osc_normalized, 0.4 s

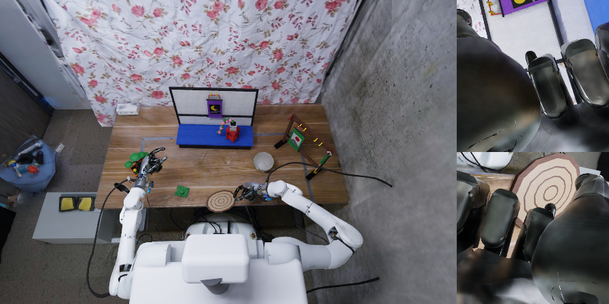R 333 -85 92, -44 81 -38, -68 -3 73, 35, tips 0 -149 240, 0 -195 241, 9 -149 145, 31 -152 139, 49 -153 126. L 520 284 252, 42 -88 23, 84 28 -47, 72, tips -41 132 229, -42 217 227, -17 158 128, 3 162 122, 21 171 111. Camera -80 -21 1379, 48 -2 -88, -2 -100 1

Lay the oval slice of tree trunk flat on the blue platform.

[-0.262, -0.045, -0.167, 0.179, 0.380, -0.607, 0.25, 0.000, 0.000, 0.000, 0.000, 0.000, 0.000, 0.000, 0.000, 0.000, 0.000, 0.000, 0.000, 0.000, 0.000, 0.000, 0.000, 0.000, 0.000, 0.000, 0.000, 0.000, -0.54, 0.000, 0.000, 0.000, 0.000, 0.000, 0.000, 0.000, 0.000, 0.000, 0.000, 0.000, 0.000, 0.000, 0.000, 0.000]
